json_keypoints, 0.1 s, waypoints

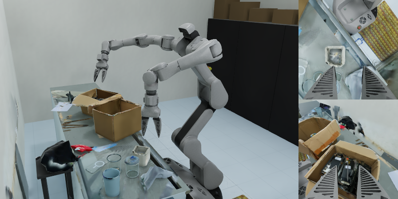R 554 -491 277, 36 56 -75, 84 -54 0, 59. L 434 405 191, 0 1 -100, -82 57 1, 78. Base. Camera 919 1648 885, -33 -88 -34, -93 36 0
{"right": {"points": [510.3, -558.6, 366.4, 520.6, -470.0, 276.9, 586.6, -512.9, 276.7]}, "left": {"points": [434.2, 404.2, 311.0, 393.6, 433.0, 191.4, 473.9, 377.3, 190.6]}, "base": [0.0, 0.0, 0.000]}

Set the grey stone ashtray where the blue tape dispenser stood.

{"done": true}
